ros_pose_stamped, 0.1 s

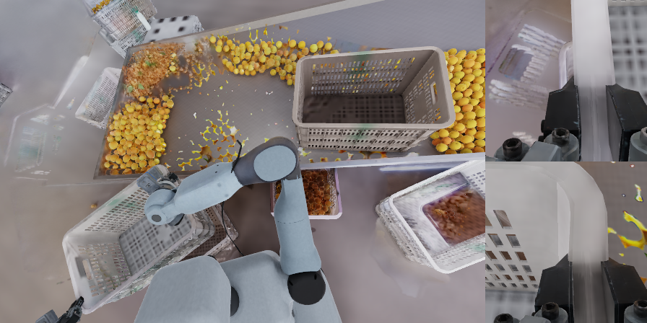R 466 191 682, 66 29 -70, 42 -91 1, 14. L 106 601 683, 68 22 -70, 32 -95 1, 13. Camera 90 -238 1429, 39 14 -91, -25 -94 -25
right_pose: {position: {x: 0.4664, y: 0.1911, z: 0.6823}, orientation: {x: -0.898, y: -0.202, z: -0.382, w: 0.078}}
right_gripper: {position: 0.0145}
left_pose: {position: {x: 0.1056, y: 0.6006, z: 0.6830}, orientation: {x: -0.910, y: -0.154, z: -0.381, w: 0.057}}
left_gripper: {position: 0.0126}

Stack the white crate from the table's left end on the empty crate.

right_pose: {position: {x: 0.4594, y: 0.2045, z: 0.6516}, orientation: {x: -0.894, y: -0.205, z: -0.389, w: 0.090}}
right_gripper: {position: 0.0000}
left_pose: {position: {x: 0.0935, y: 0.6138, z: 0.6526}, orientation: {x: -0.904, y: -0.160, z: -0.392, w: 0.066}}
left_gripper: {position: 0.0000}
